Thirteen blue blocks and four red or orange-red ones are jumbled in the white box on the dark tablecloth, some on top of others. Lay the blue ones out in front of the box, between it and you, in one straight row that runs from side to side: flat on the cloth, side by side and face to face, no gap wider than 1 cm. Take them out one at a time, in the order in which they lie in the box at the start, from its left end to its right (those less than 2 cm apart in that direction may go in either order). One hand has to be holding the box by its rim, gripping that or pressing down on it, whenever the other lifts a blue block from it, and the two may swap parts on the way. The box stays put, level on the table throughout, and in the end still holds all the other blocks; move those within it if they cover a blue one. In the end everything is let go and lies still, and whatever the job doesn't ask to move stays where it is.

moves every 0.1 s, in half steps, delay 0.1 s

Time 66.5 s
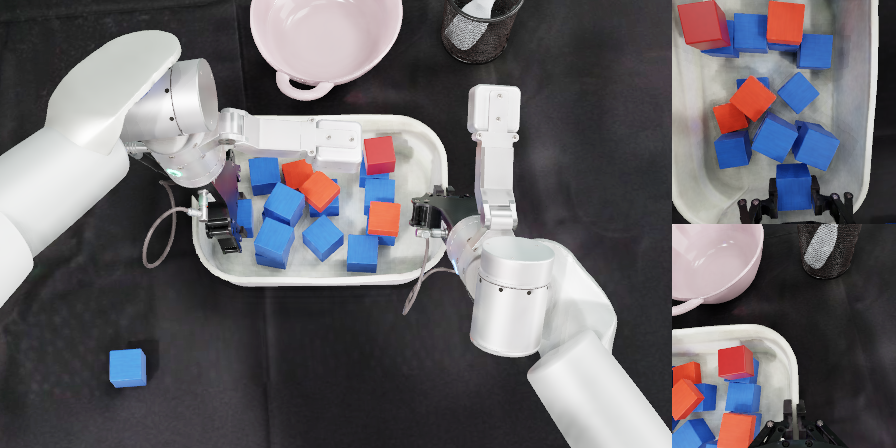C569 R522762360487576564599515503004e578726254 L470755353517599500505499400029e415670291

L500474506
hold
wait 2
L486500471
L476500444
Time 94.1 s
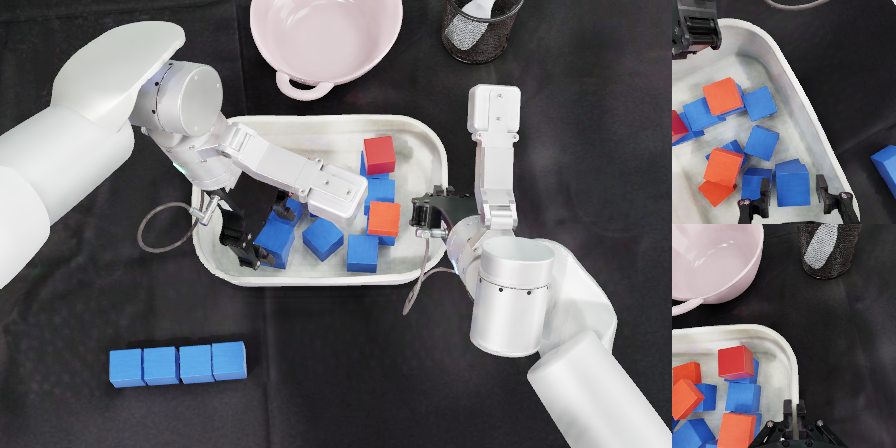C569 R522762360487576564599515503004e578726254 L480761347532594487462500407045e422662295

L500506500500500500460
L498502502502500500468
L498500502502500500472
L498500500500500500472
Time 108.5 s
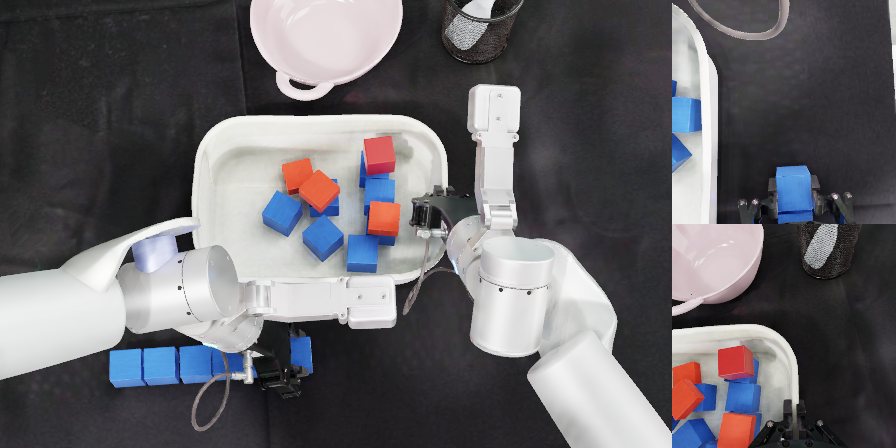C569 R522762360487576564599515503004e578726254 L486771319534594503508501400039e405665286

L504502498
L504502496
L502502496
L502502498
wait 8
L502470502500496500500
L502440504500490498500
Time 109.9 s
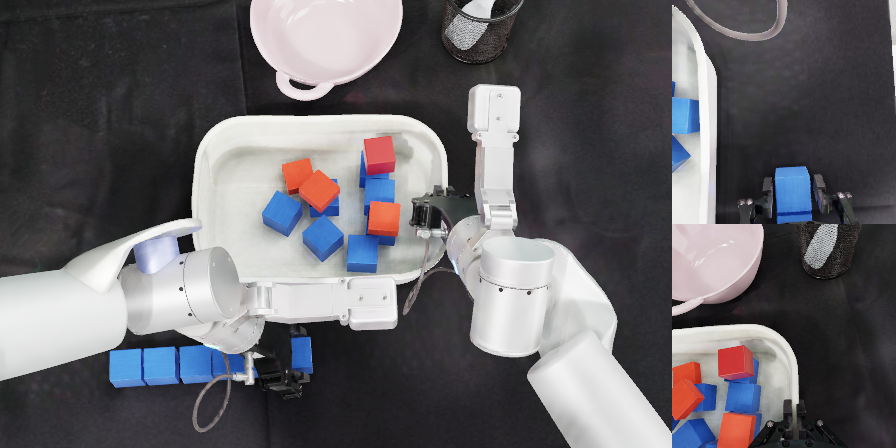C569 R522762360487576564599515503004e578726254 L486770318534594503509499400040e404664285

L498430520500478494500
L494438530500466494500
L493452542500464494500
L494462548501464492500
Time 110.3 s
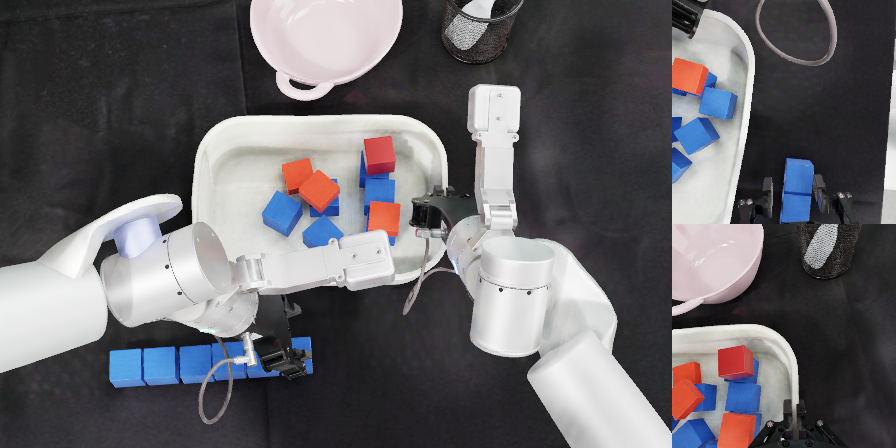C569 R522762360487576564599515503004e578726254 L486757324536593510529499404040e400663282

L492476554501462492500
L489486557500464494500
L489496559500464494500
L491500560498464494500
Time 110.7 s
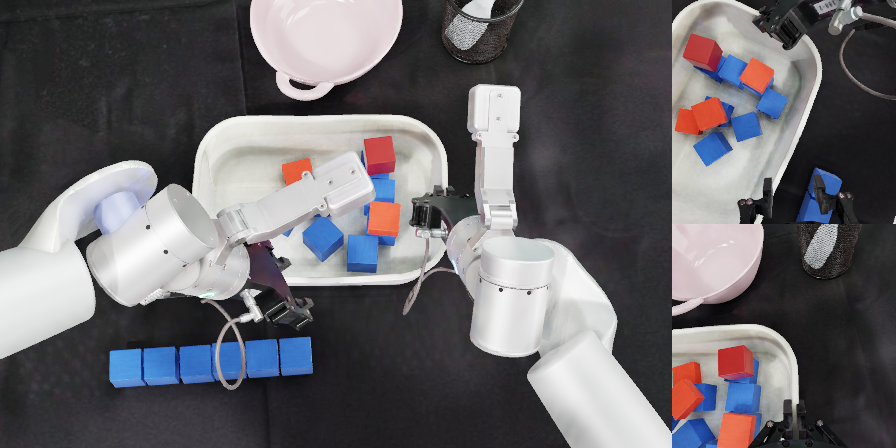C569 R522762360487576564599515503004e578726254 L484754336537591520554497416040e399666281

L493502558498464494500
L493500560500464494500
L494500552501468492500
L495500544498472494500
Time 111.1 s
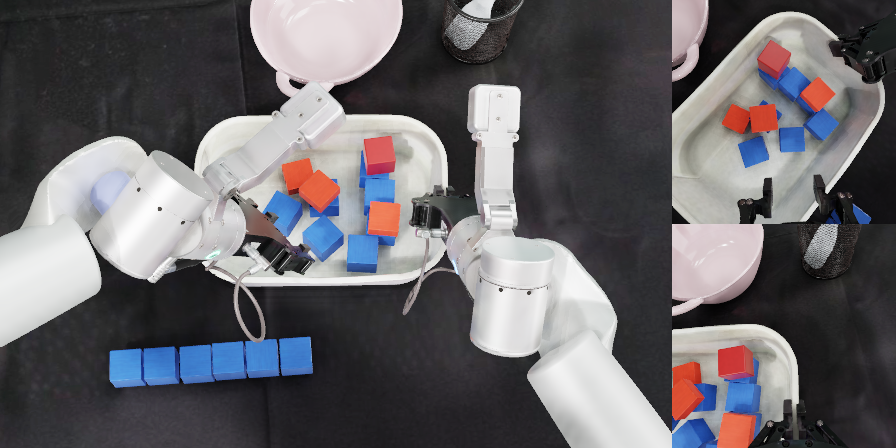C569 R522762360487576564599515503004e578726254 L483754347535589529573494432040e401670282

L495500536498478496500
L500500520500488498500
L499500516500490498500
L499500518500488498500
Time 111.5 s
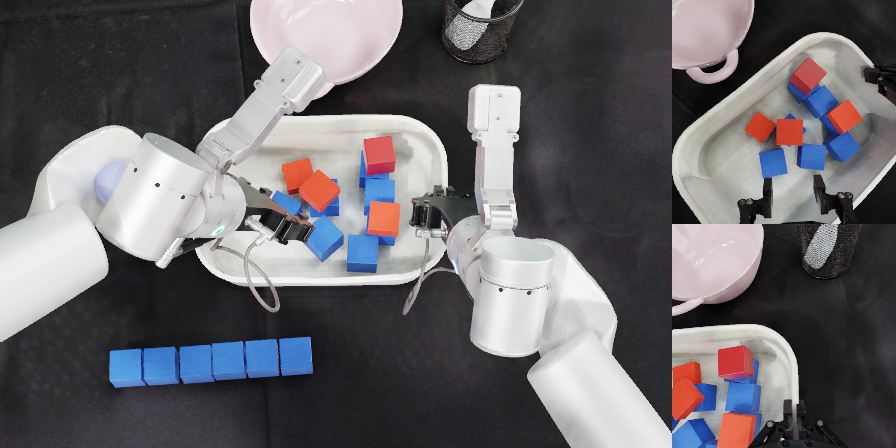C569 R522762360487576564599515503004e578726254 L482754353533589533581491441040e402673282

L497500518500488498500
L499500514500492498500
L499500514500492498500
L499498516500490498500
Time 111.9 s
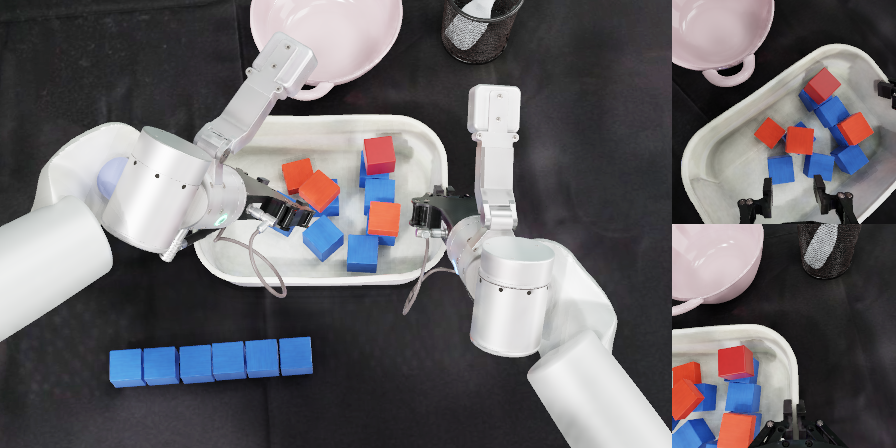C569 R522762360487576564599515503004e578726254 L482754356532588535585491447040e403674283

L499500516500490498500
L499500510
hold
hold
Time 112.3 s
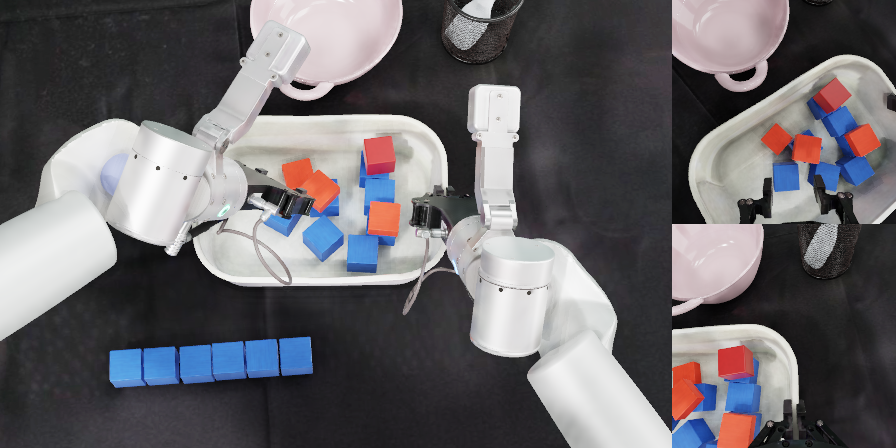C569 R522762360487576564599515503004e578726254 L482754358531588537587490451040e404675283

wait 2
L500528500
L502556498
L500568494
L500564494
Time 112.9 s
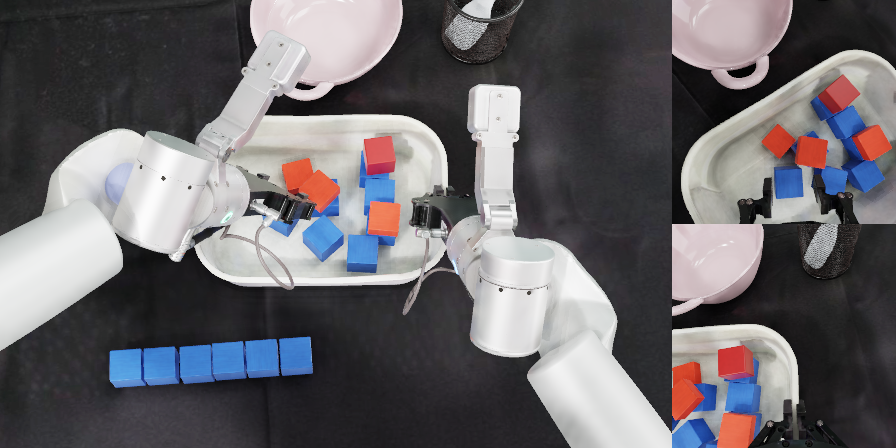C569 R522762360487576564599515503004e578726254 L482762358531588537587490451040e406677283

L498546496
L500534496
L500516500498500500460
L500506498498500500460
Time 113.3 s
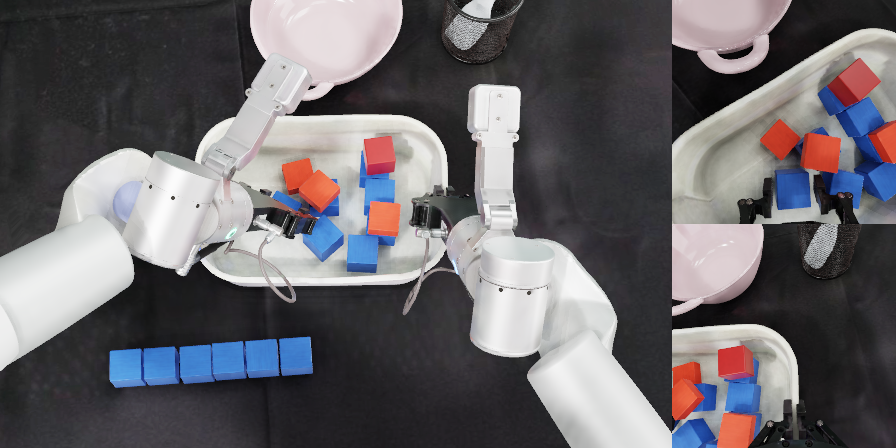C569 R522762360487576564599515503004e578726254 L482769358531588537587489451030e408680284

L498502498500500500471
L498502498500500500471
L498502498500500500471
L498474498
L498444498
L498406506
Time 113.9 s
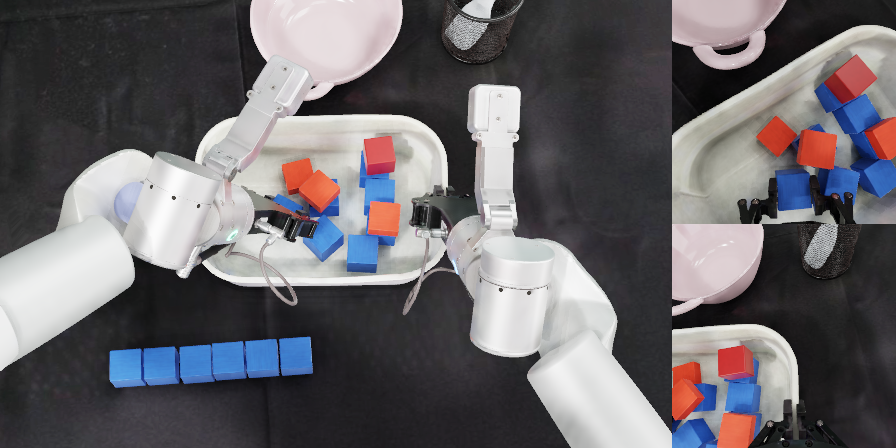C569 R522762360487576564599515503004e578726254 L482765357531588536587489452030e407679283

L497388508
L497426508e484486495
L497472508e494504496
L496502498
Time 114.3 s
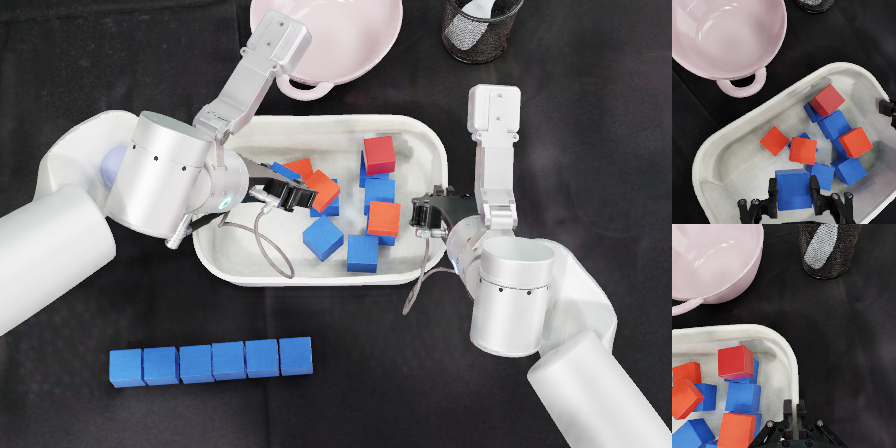C569 R522762360487576564599515503004e578726254 L482750358531588537587489451030e404674283

hold
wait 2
L508500473500518502490
L520500445500534502490
L525500436500538500490
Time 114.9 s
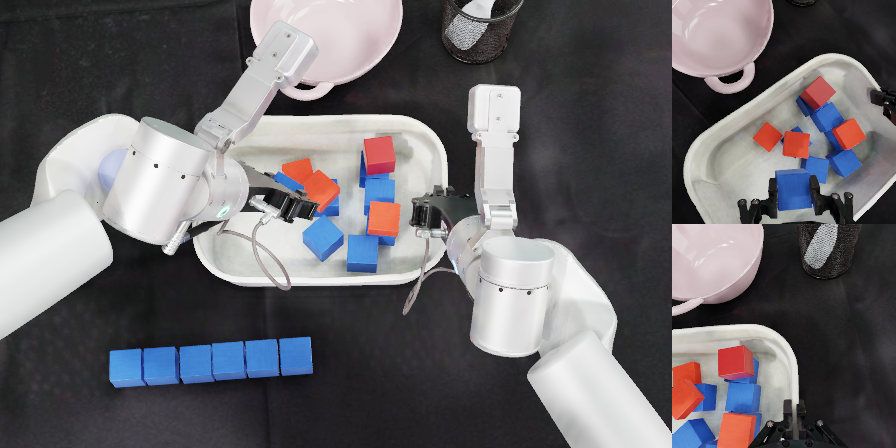C569 R522762360487576564599515503004e578726254 L485751352535588532580490441030e402674282

L523498438500538500490
L521498437500538500490
L521498437500538500490
L521498437500538502490
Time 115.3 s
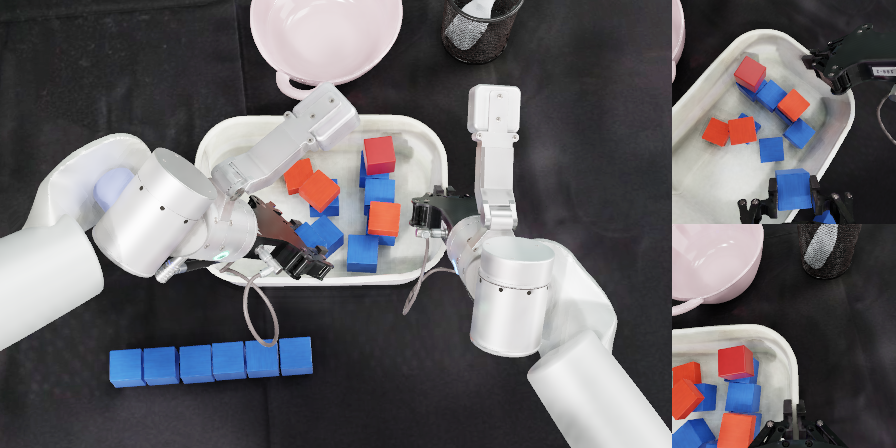C569 R522762360487576564599515503004e578726254 L490751339543588521560489421030e400671281

L523498438502540502490
L525502438502540500490
L523508438500538500490
L518528447500538500490
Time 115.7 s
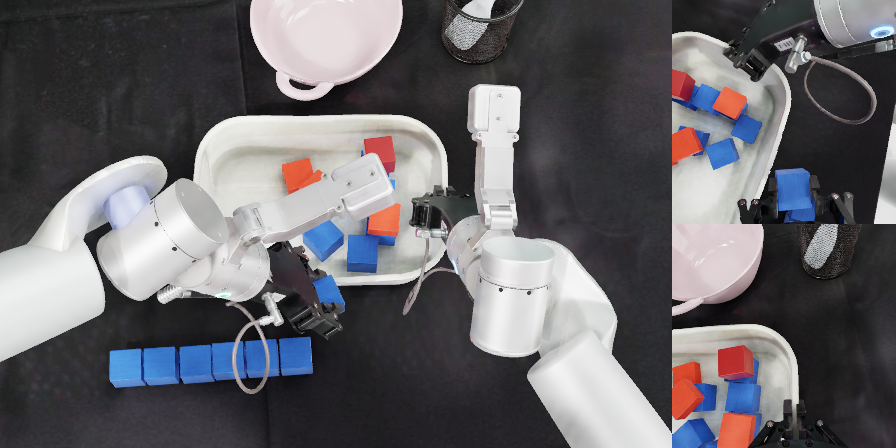C569 R522762360487576564599515503004e578726254 L494752326547588508535490407030e400668282

L513542457500538500490
L504532476500522502490
L498530494500514502490
L498536500500516500490
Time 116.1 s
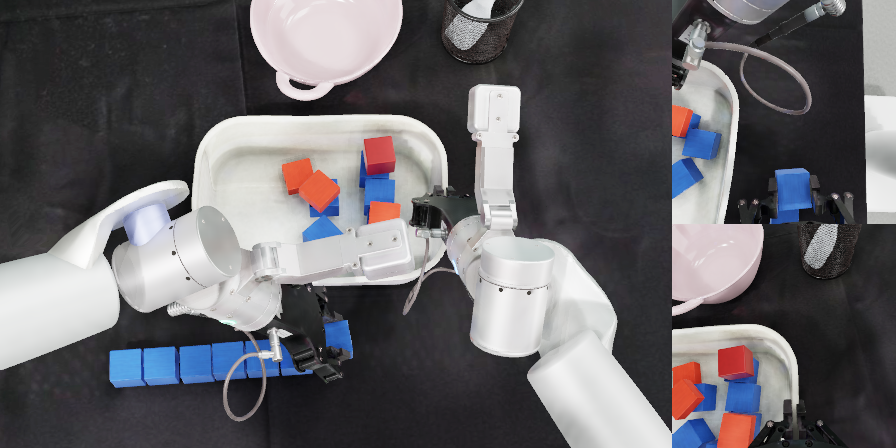C569 R522762360487576564599515503004e578726254 L496759320548588499516490402030e403667284

L496538498500514500490
L496532496500512502490
L498520498500506502490
L500516498e504514500
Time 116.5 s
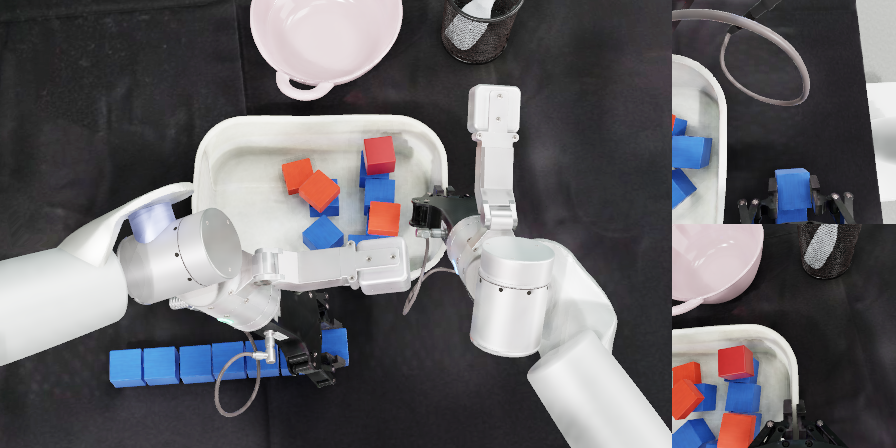C569 R522762360487576564599515503004e578726254 L495765320547588495508490401030e405668285

L500516498
L498516498
L498516502
L498516500
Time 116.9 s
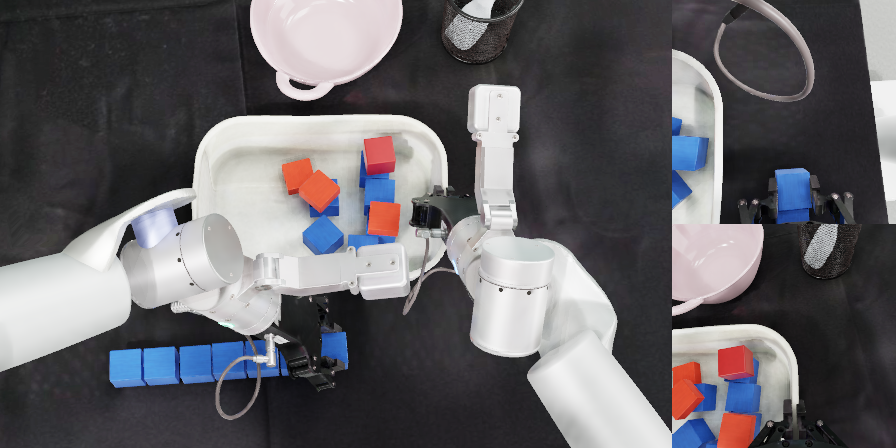C569 R522762360487576564599515503004e578726254 L495768320547588495509490401030e405670285

L500516498
L500512498
L500506500500502500516
L500502500500502500516
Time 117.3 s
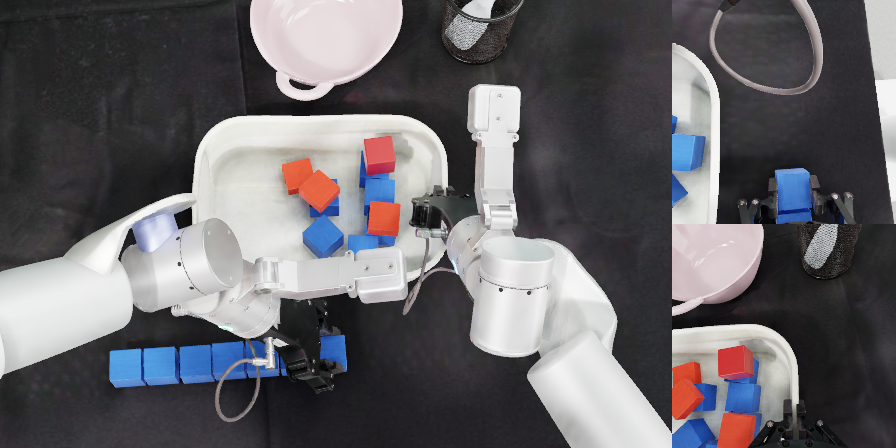C569 R522762360487576564599515503004e578726254 L495770320547588495508490401031e406671285

L500500500500500500513
hold
hold
hold
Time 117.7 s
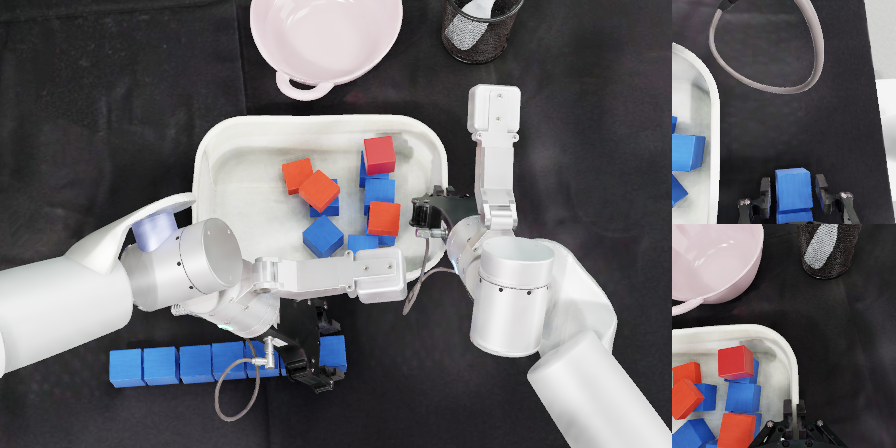C569 R522762360487576564599515503004e578726254 L495770320547588495508490401044e405671285

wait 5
R500500500500500500514 L498472504500496500500
R500500500500500500513 L493444508500490498500
R500500502500500500510 L488438519504476496480
L484450523504466496480
R498496502 L480462523504464494487
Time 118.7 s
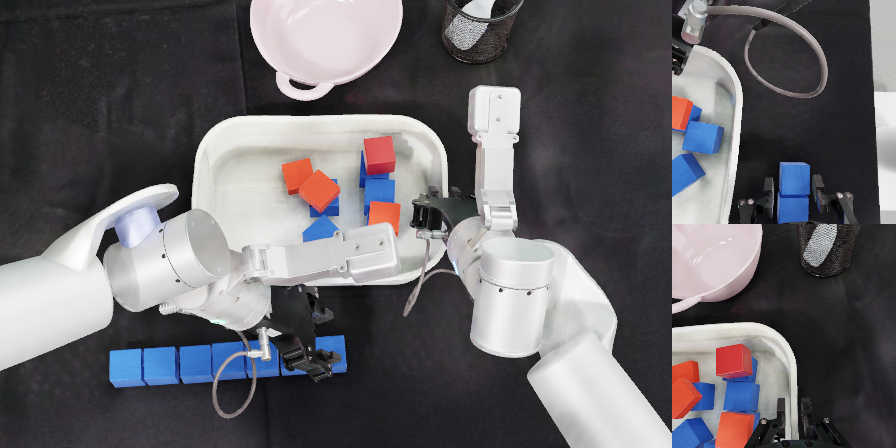C569 R523763359487576564599514503015e578726254 L493759323549587504524491403027e400669281

R498496502 L476468524504464494500
R496466502500496498500 L472476526502464494500
R496436502498492498500 L472480530502464494500
R482426505496480496520 L467486532502464494500
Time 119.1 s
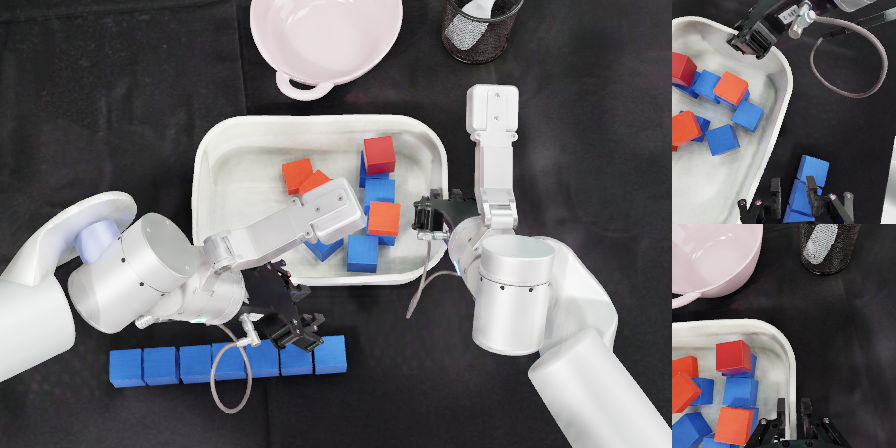C569 R523759359487578562599512505015e578725257 L487754329549585520549492413025e393671274

R472438502493472491520 L467490532502464494500
R458456499493470491513e505472561 L467494532502464496500e484528469
R446470496493470491500e511468565 L467496532502464496500e488530471
R452486494491468487500 L467500532502464494500
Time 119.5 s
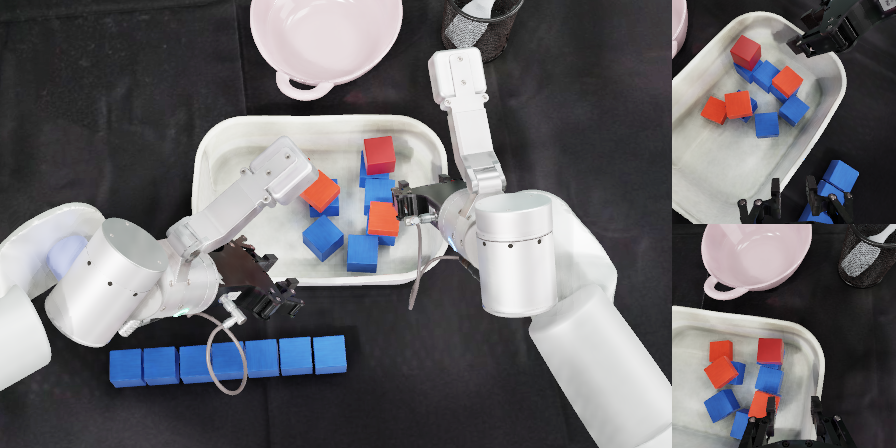C569 R515751356480583551596507526034e577721266 L481752336544583534570492429025e390675269

R446490494491468489500 L467502534504464494500
R442492493491468489500e514446575 L467502532504464494500
R444490494491468487500e521428586 L467502532502464494500
R452490498493468485500 L465502531502464494500
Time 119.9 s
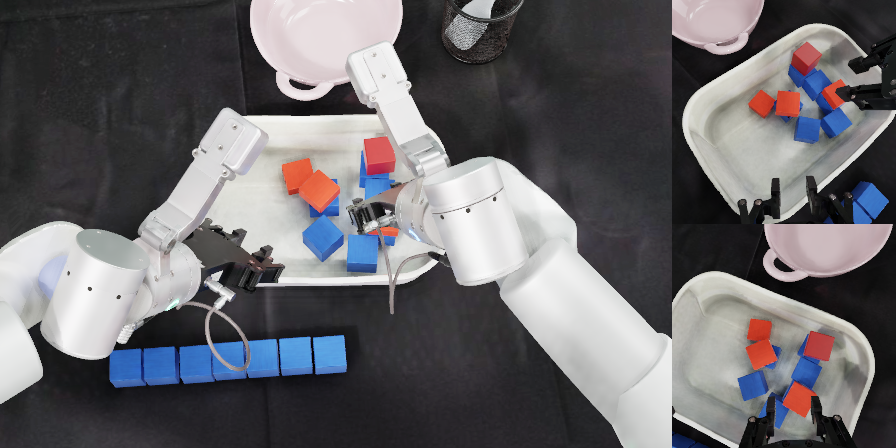C569 R503751353476589538588504548034e578711279 L474752343536580547586491450025e389678266

R450490496493468487500 L465502533502464496500
R448492494491468487500e492404580 L465504533502462496500
R452490496493468487500e484398577 L471502534502464494500
R475488506499482490500 L484502519502480496500
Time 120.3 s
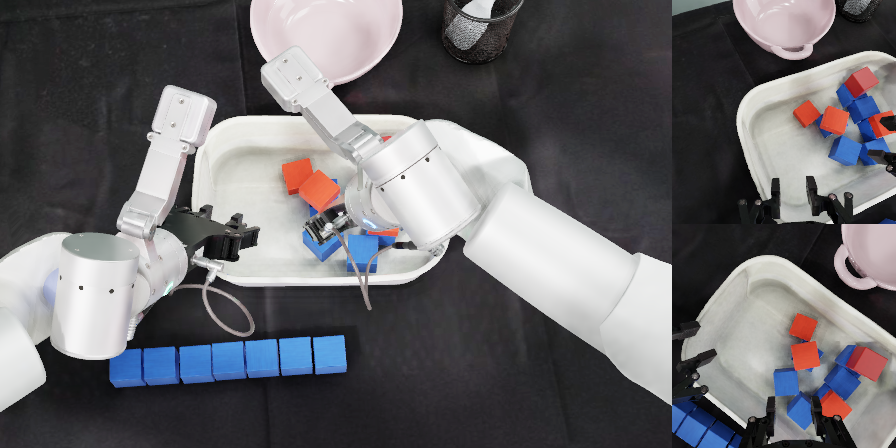C569 R493751350475594524574502567034e577697293 L466752350524578557596489474025e389681265

R489490507502494496500 L484502519502482498500
R494496502e505468514 L480502523502478496500
R496496500e509462517 L482500521502478496500
R504494506 L491502511500488498500
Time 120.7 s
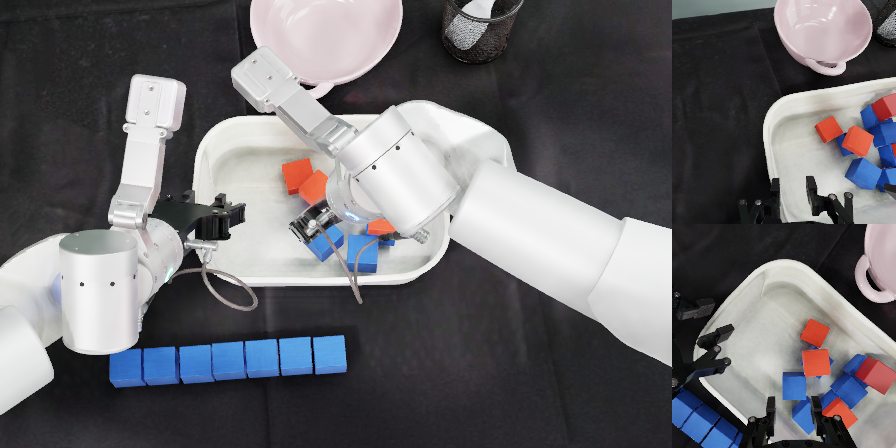C569 R491751350477594524573500569034e577689298 L462752354517577562599488489025e391683265

R498494504 L495502510500490498500
R496496500e505468512 L491502511500488498500
R496496500e507460515 L491502511502488498500
R504494506 L491500511502488498500
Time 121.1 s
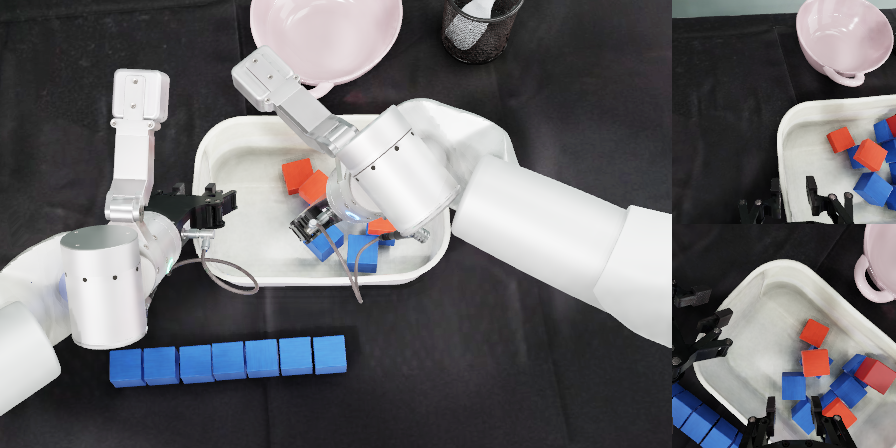C569 R492751350477594524573500569034e578684300 L460752357513576563599487496025e392684266

R498494502 L493502510500490498500
R496494500e501470510 L493500511500490498500
R496494500e501462512 L495502508500492498500
R500494506 L500502504e504512496
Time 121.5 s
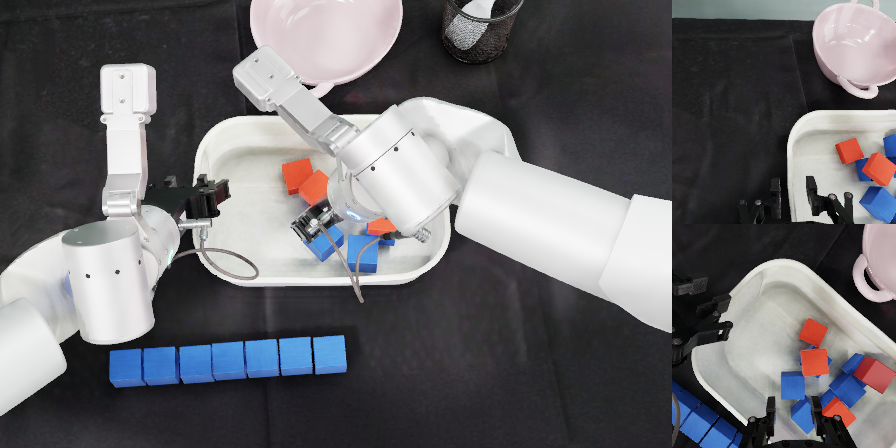C569 R492751350477594524573500569034e578680301 L458752358509576564599486503025e392685266

R498496502
R496496500
R496496502
R496496502
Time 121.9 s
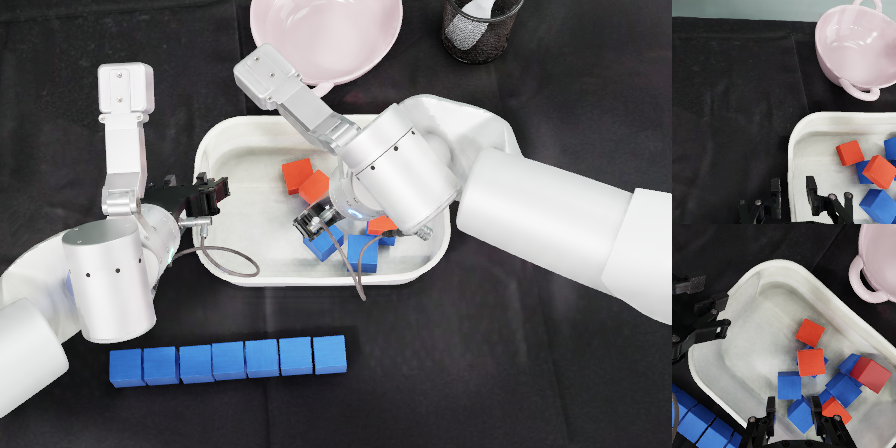C569 R492750351477594525572500569034e578678302 L459752359509576564599485503025e393686266

R496496500
R496496500
R496496500
R496496500
R496496500
R496496502
R498498500
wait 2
R498510500 L502514500
R498520500 L504528500
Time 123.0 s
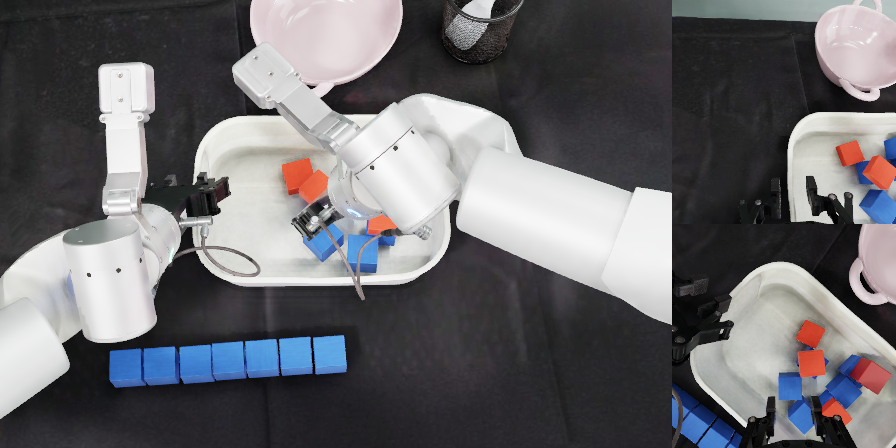C569 R491750351476594525572500569034e578678302 L459752359509576565599485503025e393687266

R498524498 L506532498
R498520498e496482506 L506526498
R498514498e495476508 L504520500
R502506504 L502514498
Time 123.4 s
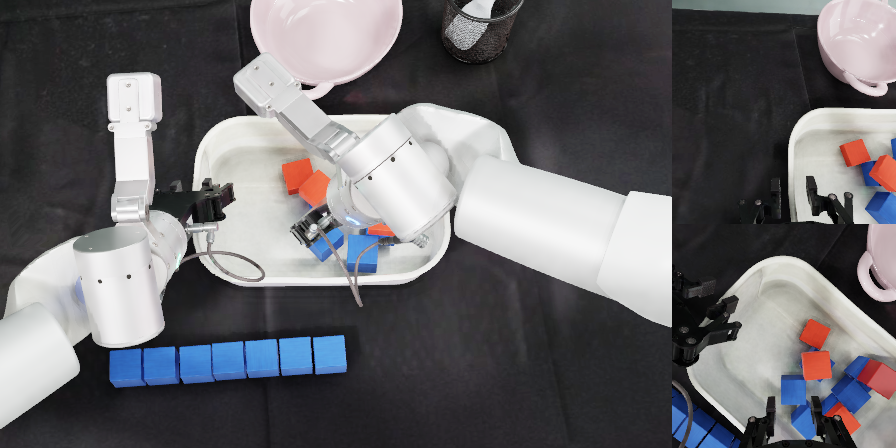C569 R491755351476594525572500569034e578677302 L459758359509576564599485503025e395689266

L502514498
L504514500
Re498480506 L504516498
Re498476506 L504516498
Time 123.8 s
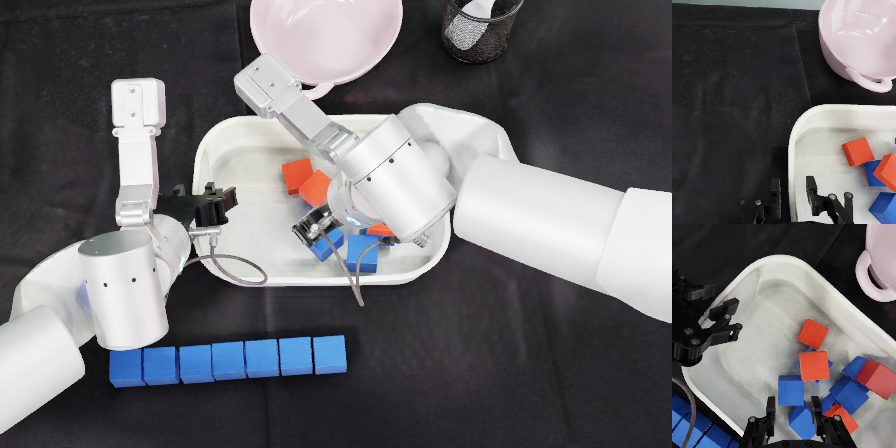C569 R491755350476594524573501569034e578675303 L460760359509576565599485503025e395690266

R502496504 L502512498
L502504498500502500475
L502500500500502500475
L500500500500500500486
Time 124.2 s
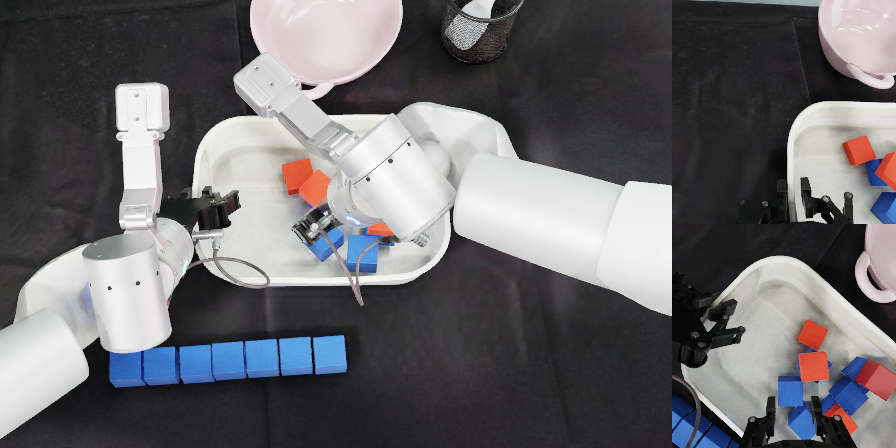C569 R491755351476594525572500569034e577673303 L460762359510576564599485503005e396690267

hold
hold
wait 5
R502528500500498500500
R504556502500496500500
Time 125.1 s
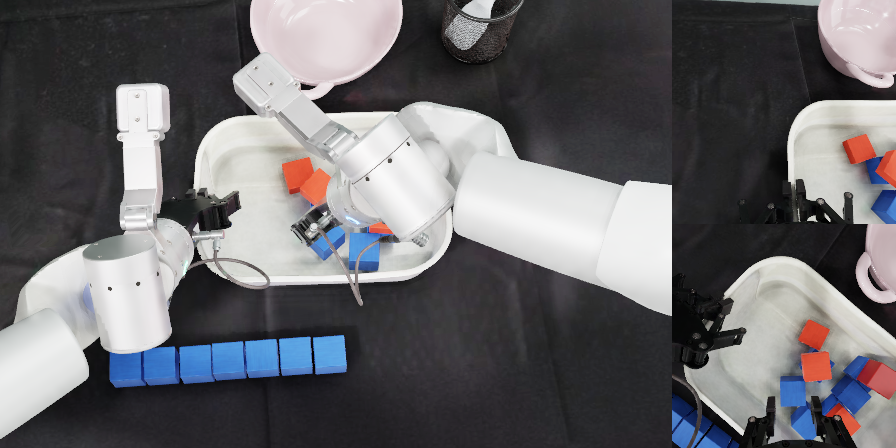C569 R491756351476594525572500570034e577674303 L460762359509576564599485503004e396690267

R504564498
R502552496
R500536498
R502530498
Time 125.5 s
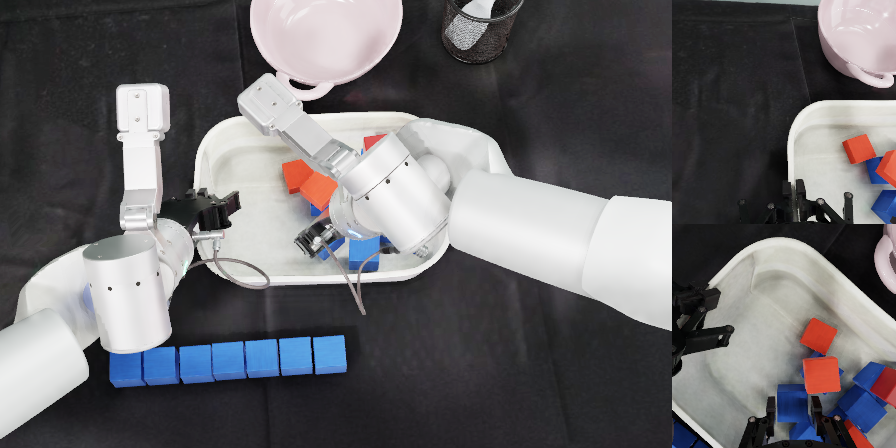C569 R491766351476594524571500570034e575678303 L460762359509576564599485503004e396690267

R500524498
R500520498
R500512498500500500466
R500506500500500500466
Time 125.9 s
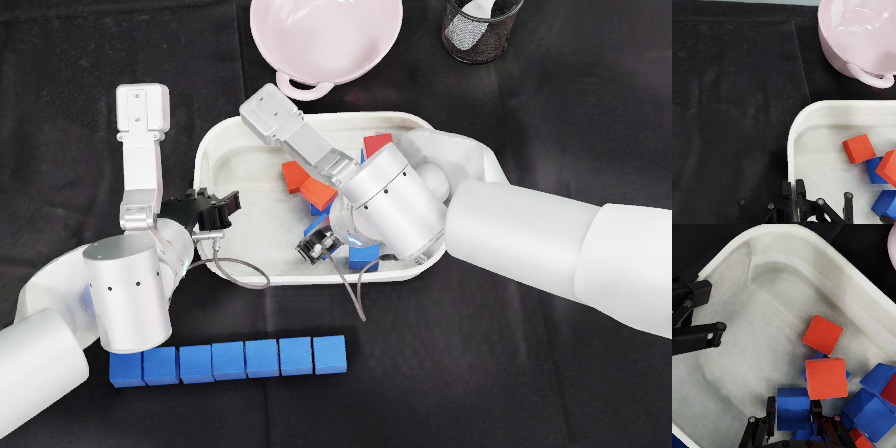C569 R491770351476594524571500570029e574679302 L460762359509576564599485503004e396690267

R500502500500500500471
R500502498500500500472
R500502498500500500471
R502474498
R502446498
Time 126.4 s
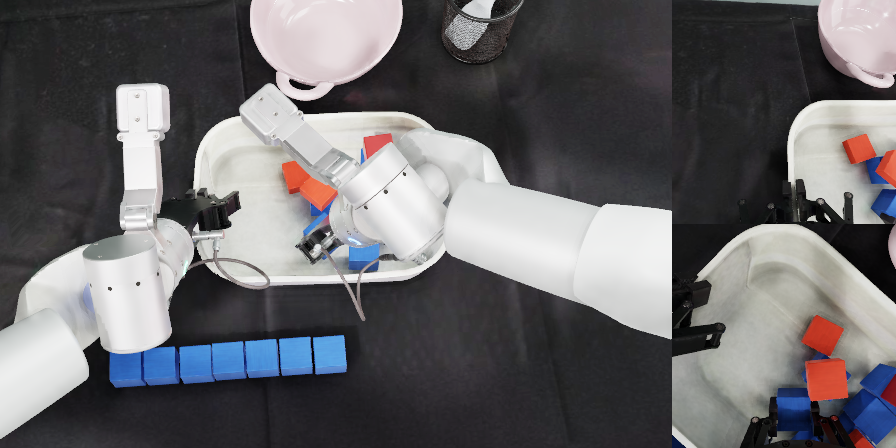C569 R491769350476594524571500570029e575678303 L460762359509576564599485503004e396690267

R500410506
R500392506
R499428508
R499474508e504480504
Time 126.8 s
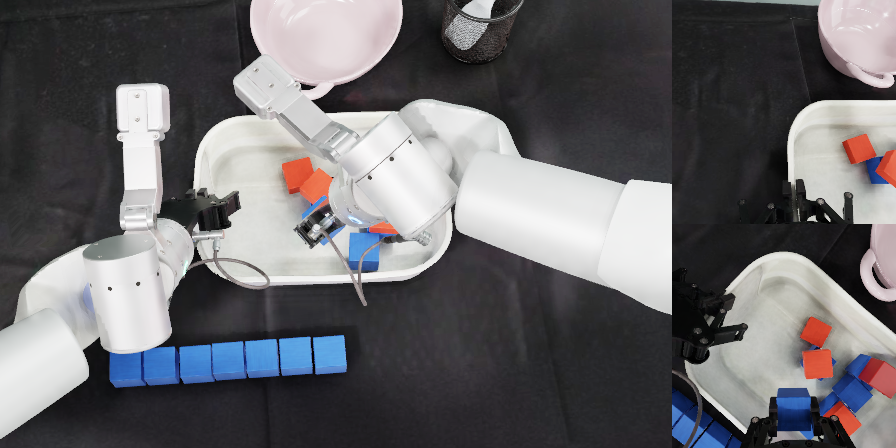C569 R491752351475594524571500570029e577672303 L460762359509576564599485503004e396690267

Re500490502
hold
hold
hold
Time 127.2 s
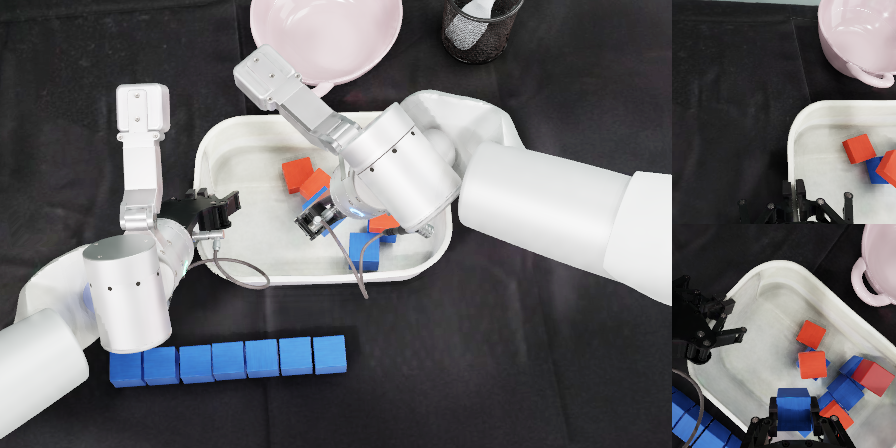C569 R492752351476594524571500570029e579670303 L460762359509576564599485503004e396690267

R508500477500484500490
R516500453500468500490
R526500448500466498490
R528500448500466498490
R526500448500466500490e535460493
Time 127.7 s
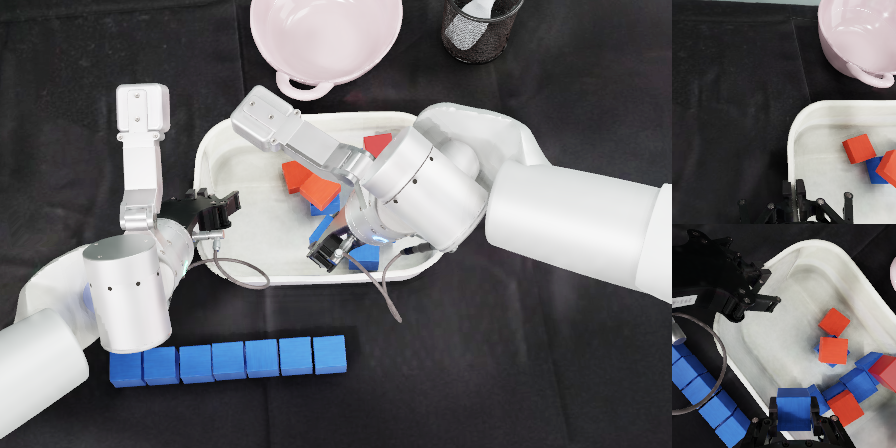C569 R494752341470594518552500586029e585667302 L460762359509576564599485503004e396690267

R526500448500466500490e531454494
R530500452502466498490
R528504450500466498490
R524514452500466498490
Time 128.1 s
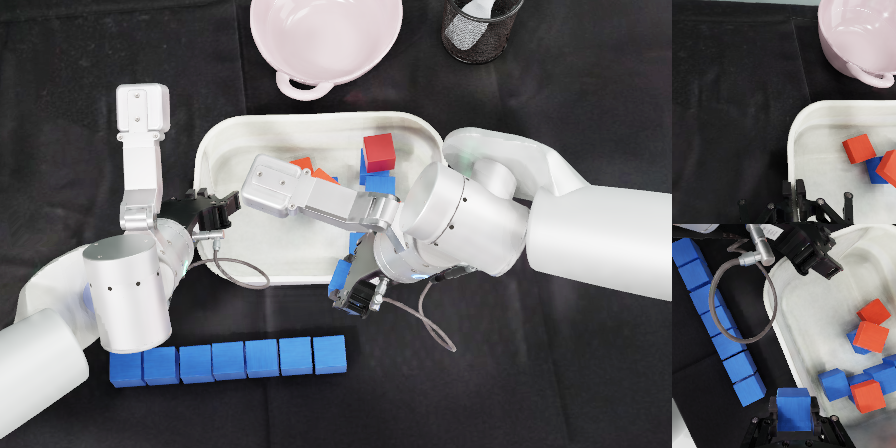C569 R499752329467594509528500596030e590661301 L460762359509576564599485503004e396690267

R520522453500466498490
R517536459500466500490
R512542469500466500490
R509530483500480498490
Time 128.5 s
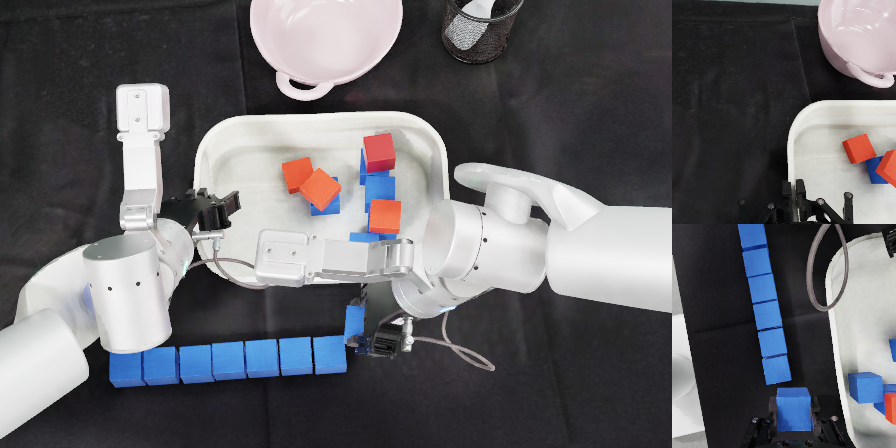C569 R502759321465594501502500600030e591659300 L460762359509576564599485503004e396690267

R504528494500490498490
R500532498500490500490
R500534494500490500490
R500528496500492500490
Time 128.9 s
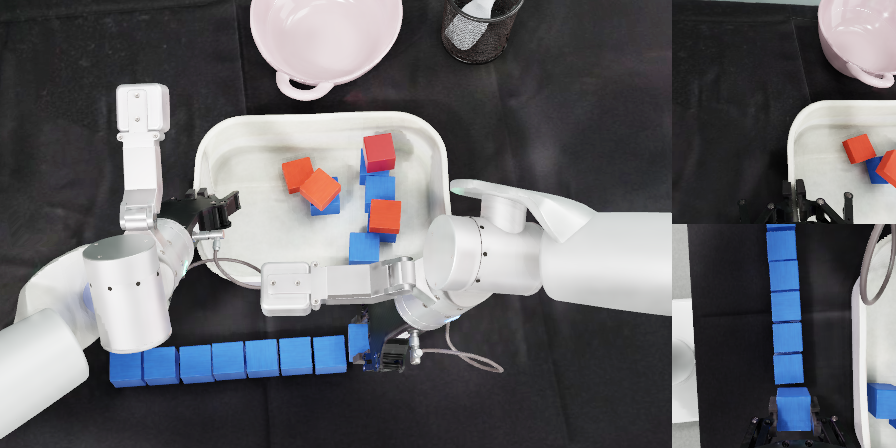C569 R502764320465594498494500600030e589660301 L460762359509576564599485503004e396690267

R500518498
R500516500
R500516500
R500518500
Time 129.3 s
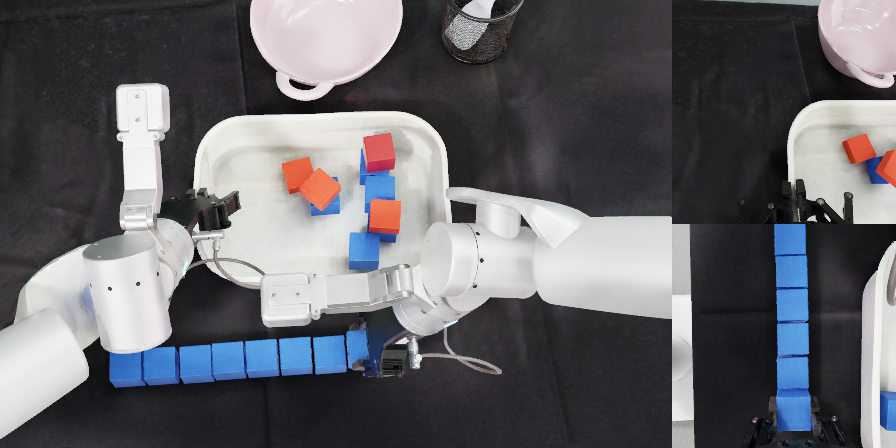C569 R501767319465594497492500600030e588661302 L460762359509576564599485503004e396690267

R500518500
R500516500
R500514502
R500508502500500498514
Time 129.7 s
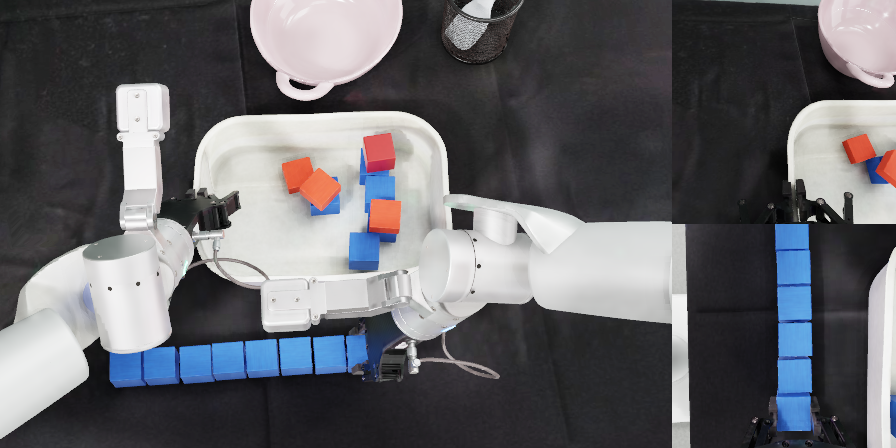C569 R501770319465594497492500600030e587663302 L460762359509576564599485503004e396690267

R500504502500500498511
R502502502500500500509
hold
hold
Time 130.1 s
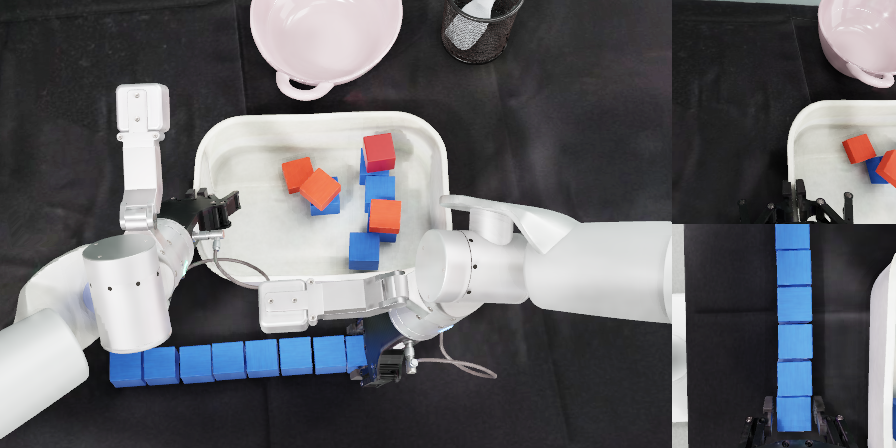C569 R501770319466594497492500600039e586663302 L460762359509576564599485503004e396690267

hold
hold
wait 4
R500464502502506500500
R498428504502512502500
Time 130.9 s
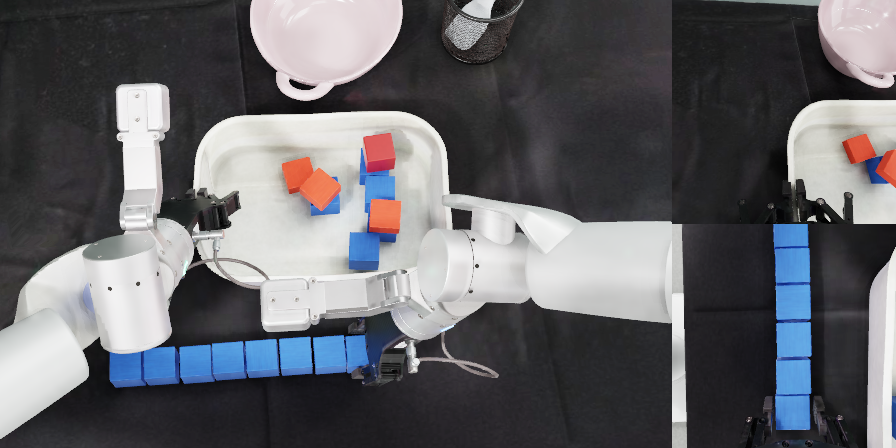C569 R502769319466594497494501600039e588662301 L460762359509576564599485503004e396690267

R488416531504524506500
R484428555503536508500
R481458567504536506500
R478482571504532506500
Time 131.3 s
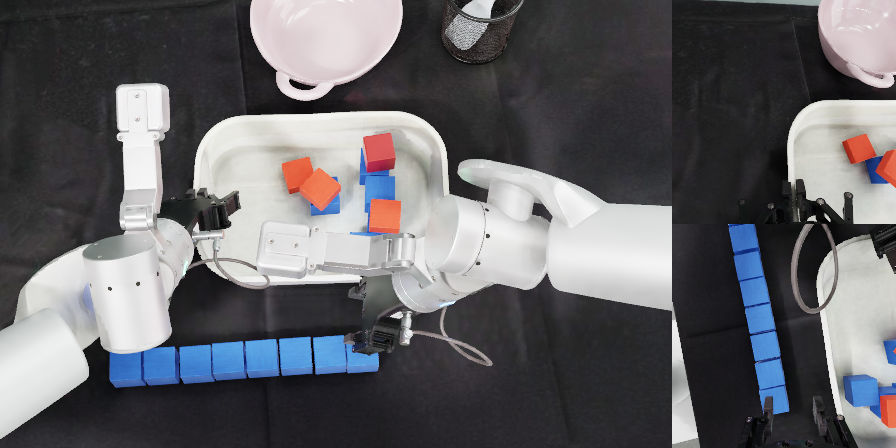C569 R499755328463593507516499599039e591661300 L460762359509576564599485503004e396690267

R482496553502524504500e492530501
R484498553502524504500e490532503
R479500561502528506500
R482500553502524504500
